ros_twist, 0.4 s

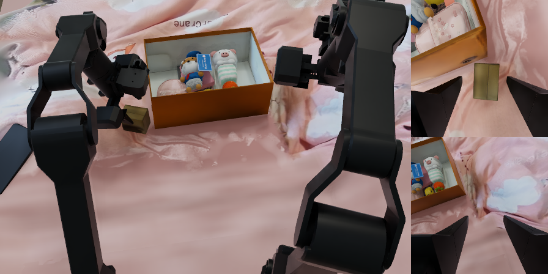R 315 -279 293, 45 -14 -88, -32 -95 -1, 53. L 454 90 126, 2 -33 -94, -94 32 -14, 67. Camera -119 0 775, 58 -8 -81, -14 -99 0

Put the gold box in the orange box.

right_twist: {linear: {x: 0.000, y: 0.000, z: 0.000}, angular: {x: 0.00, y: 0.00, z: 0.00}}
right_gripper: {position: 0.053}
left_twist: {linear: {x: 0.004, y: 0.002, z: -0.044}, angular: {x: 0.00, y: -0.02, z: 0.01}}
left_gripper: {position: 0.025}
